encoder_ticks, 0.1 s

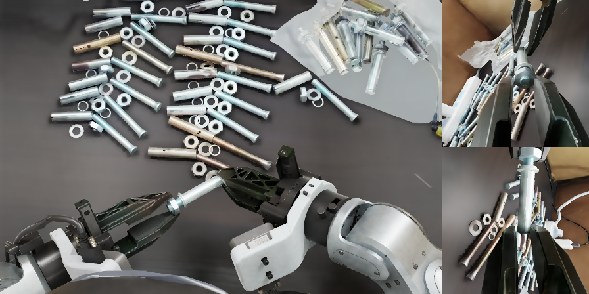R joints -24 -30 17 -7 -40 -29 42, 268 -10 92, 37 80 -47, 48 27 83, 10. L joints -2 50 -27 -13 9 -25 -8, 232 50 96, 59 -79 -15, -66 -37 -65, 15. Camera 85 -19 759, 31 3 -95, 9 -100 0
1771,1712,2246,1972,1593,1713,2530,10,2023,2622,1744,1897,2147,1767,1954,15

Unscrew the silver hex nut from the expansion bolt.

1775,1711,2244,1967,1590,1719,2533,0,2042,2609,1733,1853,1754,1892,1837,0
